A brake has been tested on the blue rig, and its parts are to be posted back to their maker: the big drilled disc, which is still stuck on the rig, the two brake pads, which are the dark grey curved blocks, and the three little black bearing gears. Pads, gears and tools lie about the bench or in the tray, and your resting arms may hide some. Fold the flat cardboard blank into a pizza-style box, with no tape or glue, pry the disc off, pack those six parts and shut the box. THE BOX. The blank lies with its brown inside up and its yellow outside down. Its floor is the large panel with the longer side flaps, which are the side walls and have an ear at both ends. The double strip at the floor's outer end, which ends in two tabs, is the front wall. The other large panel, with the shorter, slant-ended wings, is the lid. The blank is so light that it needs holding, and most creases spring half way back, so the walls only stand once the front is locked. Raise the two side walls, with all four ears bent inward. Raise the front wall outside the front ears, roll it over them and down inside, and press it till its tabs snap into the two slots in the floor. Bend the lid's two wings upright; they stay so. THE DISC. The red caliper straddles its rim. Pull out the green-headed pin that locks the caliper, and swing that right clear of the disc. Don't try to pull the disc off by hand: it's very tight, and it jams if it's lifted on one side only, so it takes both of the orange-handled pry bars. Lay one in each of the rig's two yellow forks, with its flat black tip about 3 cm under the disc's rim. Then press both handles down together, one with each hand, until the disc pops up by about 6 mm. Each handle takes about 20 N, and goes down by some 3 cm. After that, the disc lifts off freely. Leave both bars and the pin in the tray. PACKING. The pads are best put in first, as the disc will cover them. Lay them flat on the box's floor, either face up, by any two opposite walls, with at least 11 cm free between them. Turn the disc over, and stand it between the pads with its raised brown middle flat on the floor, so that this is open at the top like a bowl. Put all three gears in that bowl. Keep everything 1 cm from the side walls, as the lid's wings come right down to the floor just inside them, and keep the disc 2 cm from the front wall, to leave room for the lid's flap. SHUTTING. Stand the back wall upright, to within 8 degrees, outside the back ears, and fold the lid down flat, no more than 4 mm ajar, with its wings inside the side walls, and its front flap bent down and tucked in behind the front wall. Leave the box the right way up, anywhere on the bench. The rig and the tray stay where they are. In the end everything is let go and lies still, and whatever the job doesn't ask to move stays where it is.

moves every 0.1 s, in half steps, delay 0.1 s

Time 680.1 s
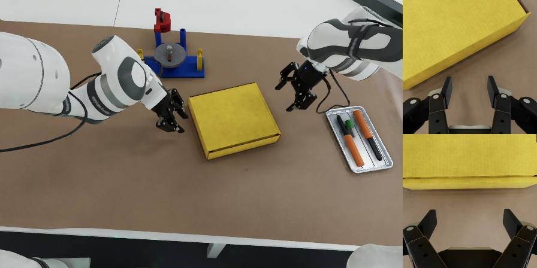C561 R571693389458590489473499596087e610578290 L488700368554583486477499403064e409576291

R557446510 L420434450502502494523
R557450508 L418436448502502494510
R561448510 L410434446502502494500
R555458508 L426442451502502494500
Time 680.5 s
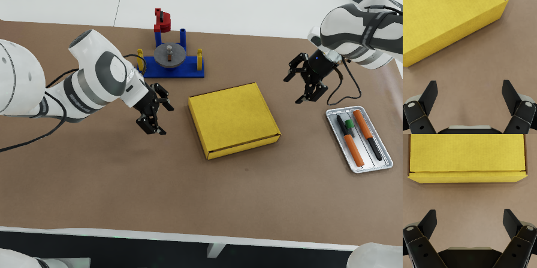C561 R575687390458590489473499596087e610577288 L478695366554583486477498403087e406573284

R553464506 L428442451502502494500
R546472505 L436448452504504494500
R544476503 L439452454504504494500
R544478503 L443456456504504494500
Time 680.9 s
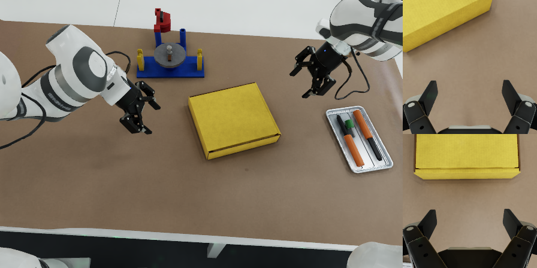C561 R578681391458590489473499596087e610576287 L469690363554583486478498403087e404570277

R542480501 L453460457502504496500
R540486499 L459462459
R536490499 L465466460
R534494498 L465468462504504496500
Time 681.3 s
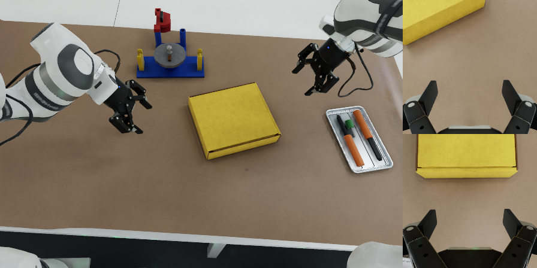C561 R580679392458590489473499596087e611576286 L464687362555582486478498402087e403569273

R534496498 L465470462504504496500
R534496498 L465472462504504498500
R534496498 L467470462502504498500
R530496498 L471472464502506498500
